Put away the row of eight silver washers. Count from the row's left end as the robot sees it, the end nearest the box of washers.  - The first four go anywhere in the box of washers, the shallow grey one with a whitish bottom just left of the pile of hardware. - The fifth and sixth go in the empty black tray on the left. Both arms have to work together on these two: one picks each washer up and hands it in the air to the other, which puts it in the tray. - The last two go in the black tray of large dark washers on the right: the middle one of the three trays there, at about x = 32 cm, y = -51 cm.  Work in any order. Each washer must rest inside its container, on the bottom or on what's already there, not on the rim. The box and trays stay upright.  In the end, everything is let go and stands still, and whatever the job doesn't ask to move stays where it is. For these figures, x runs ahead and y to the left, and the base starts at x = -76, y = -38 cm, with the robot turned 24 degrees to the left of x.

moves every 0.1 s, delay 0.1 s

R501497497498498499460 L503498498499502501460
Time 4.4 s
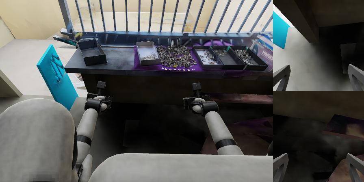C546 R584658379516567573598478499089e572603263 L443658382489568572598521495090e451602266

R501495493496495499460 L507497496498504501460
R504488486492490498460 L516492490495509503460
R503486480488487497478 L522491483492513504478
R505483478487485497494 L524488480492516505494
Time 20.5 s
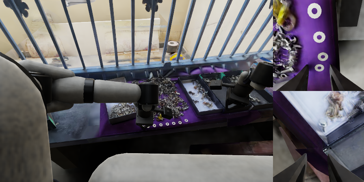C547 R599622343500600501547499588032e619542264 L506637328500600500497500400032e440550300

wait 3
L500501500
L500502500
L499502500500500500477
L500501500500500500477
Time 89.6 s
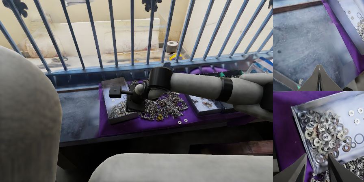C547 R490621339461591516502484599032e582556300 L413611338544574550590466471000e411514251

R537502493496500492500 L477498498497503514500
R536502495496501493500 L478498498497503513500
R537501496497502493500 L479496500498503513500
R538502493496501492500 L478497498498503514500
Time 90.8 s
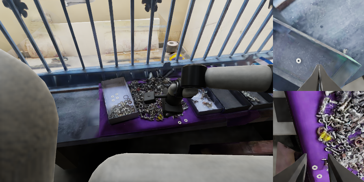C547 R530622333490599505502495600032e597536291 L390611334507593536590510457000e412512251

R537505496497501492500 L480502499497504514500
R534505497498501493500 L483502499497503512500
R527515500499501496500 L481512498498502510500
R521526499 L477523498498503510500
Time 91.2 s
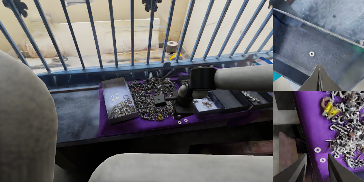C547 R541624332498600502502498600032e599532288 L384611334494594533585522453000e412513252

R515522497 L483520497499502506500
R508516496 L495523498
R503510502e501511501 L498523501
R503510502 L498525500
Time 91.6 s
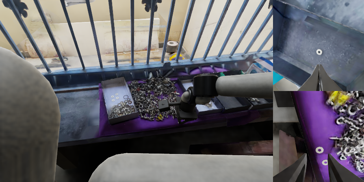C547 R546632331499600501502499600032e600535287 L378619334487594533582529450000e411517256

R502510498 L499522499
R502506501 L499516500
R503505503 L499512500
R503504503 L499510501
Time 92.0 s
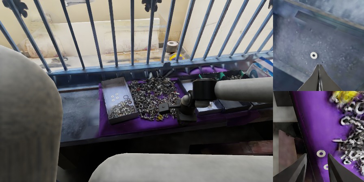C547 R547635330499600500503500600032e601537287 L378627333487594532581528449000e410521259

R502504503 L499509501
R500504503 L499508501
R500504503 L499507502
R500503503 L499504502
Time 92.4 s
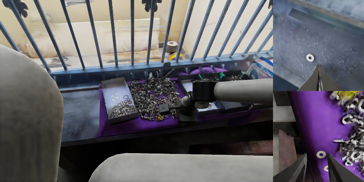C547 R547636330500600500503500600032e601538287 L378631332487594531581528449000e410523261

R501503503 L499501502
R501503503 L498499502
R501504503 L498499502500499501535
R500503503 L498499502500499501535
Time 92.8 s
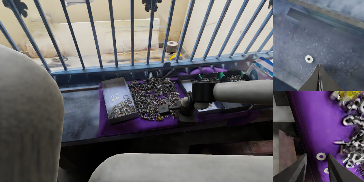C547 R547637330500600500503500600032e601539287 L378632333487594531581528449005e410524261

R500502502 L499499502500500500525e497503497
R500502502 L498499500500499500506e497502497
R500502502 L499502494
R501502502 L498502494
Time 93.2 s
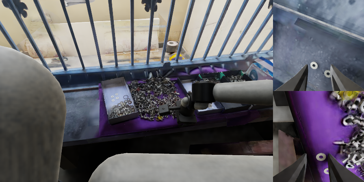C547 R547637330500600500503500600032e600539287 L378631335487594533582529450034e410525261

R501502502 L500498503
R501502502
R501502502
R501502502
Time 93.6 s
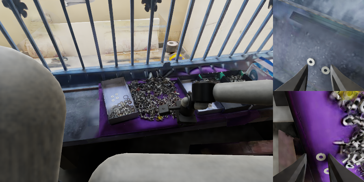C547 R547637330500600500503500600033e600539287 L378632334487594532582528450035e410525261

R501502502
R500502502
R501502502
R501502502
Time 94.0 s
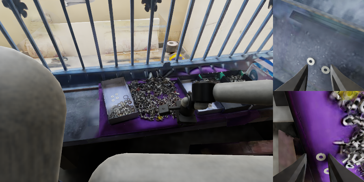C547 R547637330500600500503500600033e600539287 L378632334487594532582528451035e410525261

R501502502
R501502502501500499477
R501502502501500499477
R501500502501500499487
hold
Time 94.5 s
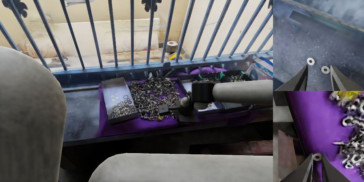C547 R547637331500600500503500600013e600539287 L378632334487594532582528450035e410525261

hold
hold
R501488501502502499506 L500488500
R501476501503503499500 L500476500
R506461504504505499500 L498457501
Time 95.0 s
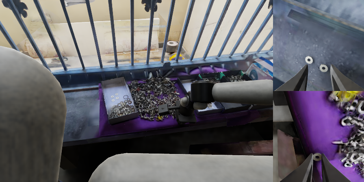C547 R547637331501600501503499600013e600539288 L378632333487594531582528450035e410525261

R517452512505508498500 L497444501
R527467517505507498500 L497452502
R532485517504506498500 L497467501
R536496513502506498500 L500479499
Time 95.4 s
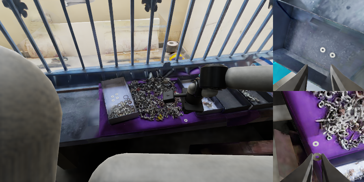C547 R552621336503600509511491599013e603530283 L377611335486594533582529451035e411514253

R536498515502506498500 L501488500
R535498517502506498500 L499494501
R535498518503505499500
R535499516503505499500
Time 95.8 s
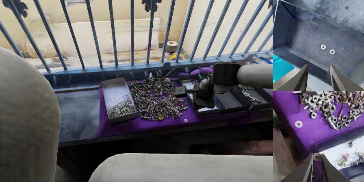C547 R565621342506599513518486597013e606527279 L377608334486594532582529451035e411513251

R536500516503506498500
R535501516502506499500
R534500516502505499500
R536500516503505498500
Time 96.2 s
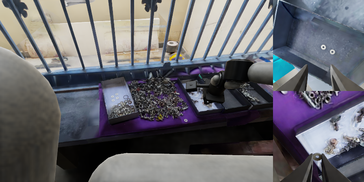C547 R579620349509598517524481595013e608527277 L377607334487594532582529451035e411512251

R534501515502505499500
R534501515502505499500
R535500515502506499500
R534501514502506499500
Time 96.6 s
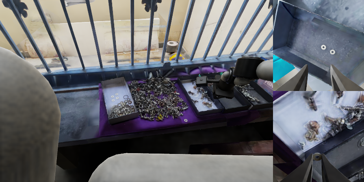C547 R590620356512597521529476593013e609527276 L377607334487594532582529451035e411512251

R534503514502505499500
R534506514502505499500
R532506514502505499500
R518504507501503499500
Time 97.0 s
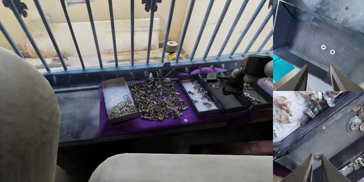C547 R605620363515596524535472589013e609529277 L377607334487594532582529451035e411512251

R508512504
R505517505
R509519504500501500500
R508515503e501514502
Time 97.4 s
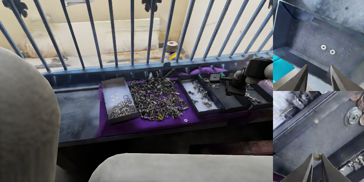C547 R612625365517595525538470588013e609533278 L378607334487594532582529451035e411512251

R505511505
R503509501
R501509498
R500507500
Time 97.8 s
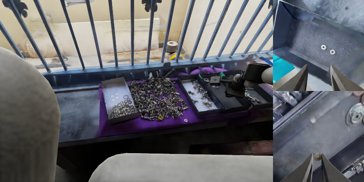C547 R614629367518595526538469587013e609537279 L378607334487594532582529451035e411512251

R500507501
R500508500
R500508500
R500505501
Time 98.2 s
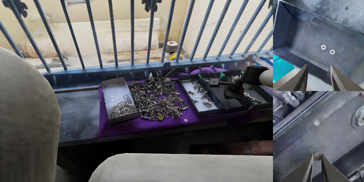C547 R614632366518595525538470588013e608538280 L378607334487594532582529451035e411512251

R501502501501501500520
R501499502501501500520
R501499501500500500512
hold
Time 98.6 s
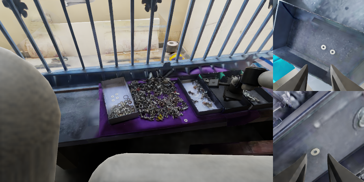C547 R614633366518595525538470587031e608539280 L378607334487594532582529451035e411512251

hold
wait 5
R498489499499498501500
R498478499498497501500
R485467494497493502500
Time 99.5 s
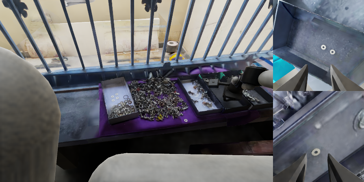C547 R613632367516596524537471588032e608538280 L378607334487594532582529451035e411512251

R478463486495492501500
R470479480495492502500
R469492481496494502500
R473501478495496501500
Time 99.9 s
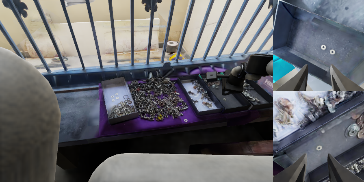C547 R602620364511597522527476593032e609529276 L378607334487594532582529451035e411512251

R471503476494495501500
R469499479495495502500
R470498481496495502500
R471500479496495502500
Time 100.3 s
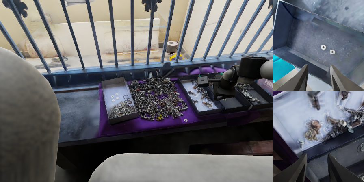C547 R590620356508598517519482596032e609528275 L378607334487594532582529451035e411512251

R470502477495495502500
R470501478494495502500
R469500479495495502500
R468500479495494502500
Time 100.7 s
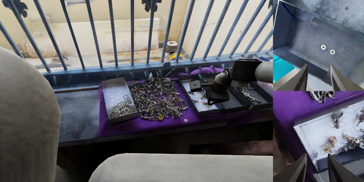C547 R580620349505599512513487598032e609526275 L378607334487594532582529451035e411512251

R466502479495494502500
R467502479495494501500
R466503478495494502500
R467503479495494502500
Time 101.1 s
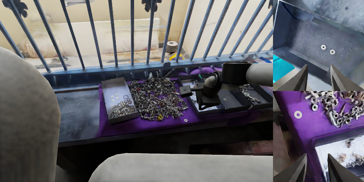C547 R566621342502600506504494600032e607527277 L378607334487594532582529451035e411512251

R475514483496496501500
R480522486497497501500
R484525487
R493518491
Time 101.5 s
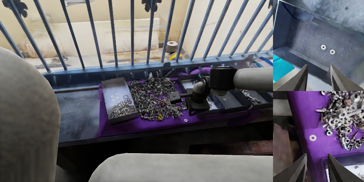C547 R556625336500600502499498600032e605530281 L378607334487594532582529451035e411512251

R498515496
R501515498
R500516497
R500514497e501513501
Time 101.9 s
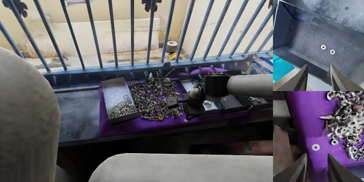C547 R555631335500600501499498600032e604534283 L378607334487594532582529451035e411512251

R500511498e501511500
R500511496
R500508498
R500507499
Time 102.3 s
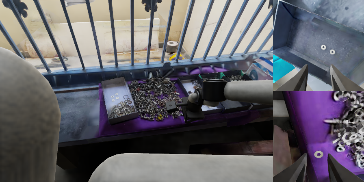C547 R554635334500600501498499600032e605537283 L378607334487594532582529451035e411512251

R500505499
R500504500
R501504501
R500503501
